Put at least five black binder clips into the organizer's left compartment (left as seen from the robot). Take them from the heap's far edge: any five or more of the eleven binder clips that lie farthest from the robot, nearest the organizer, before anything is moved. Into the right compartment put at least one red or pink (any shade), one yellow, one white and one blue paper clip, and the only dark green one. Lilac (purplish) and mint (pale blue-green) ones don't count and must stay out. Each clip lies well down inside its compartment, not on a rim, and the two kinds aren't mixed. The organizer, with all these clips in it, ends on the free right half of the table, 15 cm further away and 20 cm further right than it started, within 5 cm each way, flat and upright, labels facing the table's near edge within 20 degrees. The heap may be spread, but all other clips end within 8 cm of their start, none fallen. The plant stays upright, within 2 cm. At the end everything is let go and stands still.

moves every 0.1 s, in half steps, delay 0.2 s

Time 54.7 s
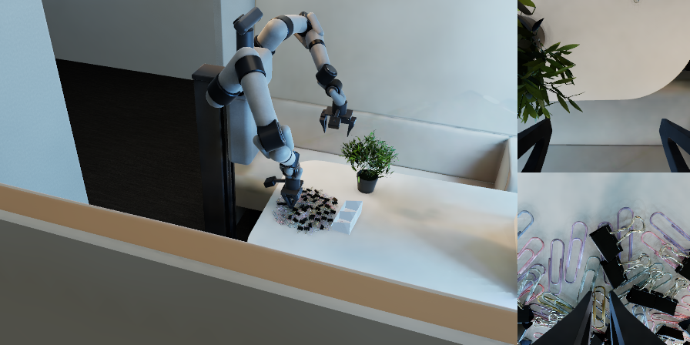C535 R534814644500600499532501595009e511699586 L579761695499600503405498531089e548673762

R497500497
R497502497
R497500497
R497500497
R497492499
R497484499
R499470498
R505458490
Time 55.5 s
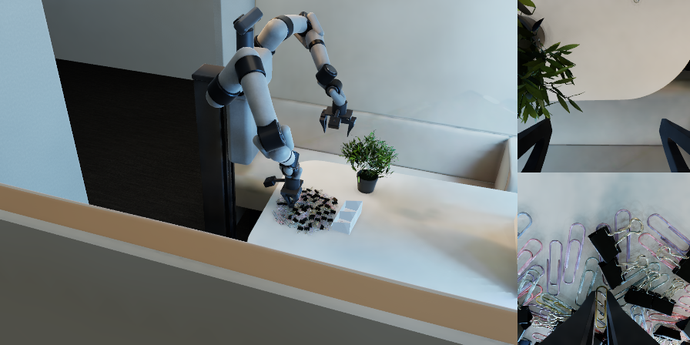C535 R533812647500600501531499595009e511698585 L579761695499600503405498531089e548673762

R504456482
R498460484
R497476484
R499492485
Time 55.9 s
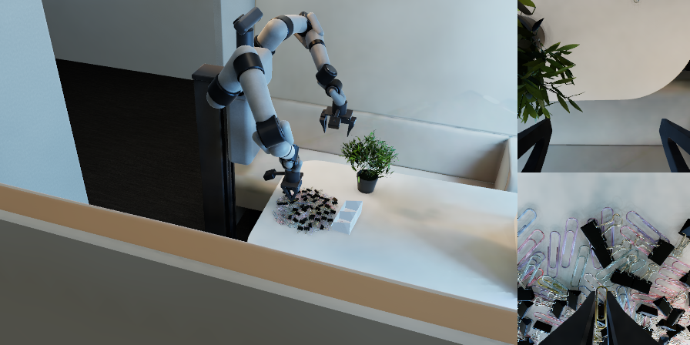C535 R534805647501600501531498595009e511694584 L579761695499600503405498531089e548673762

R499498485
R498498488
R498498488
R499500485
R500500489
